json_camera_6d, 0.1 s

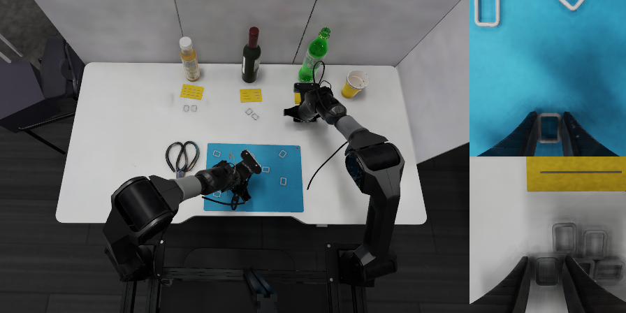R 236 -140 988, 0 8 100, 100 2 0, 25. L 12 84 913, 17 16 97, 59 77 -23, 19. Camera 912, 1 -30 -95
{"right": {"position": [0.236, -0.140, 0.988], "rotation": [0.019, -0.996, 0.082, 1.000, 0.019, -0.002], "gripper": 0.025}, "left": {"position": [0.012, 0.084, 0.913], "rotation": [0.787, -0.615, -0.041, 0.592, 0.772, -0.231], "gripper": 0.019}}

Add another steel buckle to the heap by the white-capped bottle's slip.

{"right": {"position": [0.236, -0.145, 0.970], "rotation": [0.019, -0.997, 0.074, 1.000, 0.019, -0.003], "gripper": 0.024}, "left": {"position": [0.014, 0.088, 0.916], "rotation": [0.785, -0.618, -0.044, 0.592, 0.769, -0.240], "gripper": 0.011}}
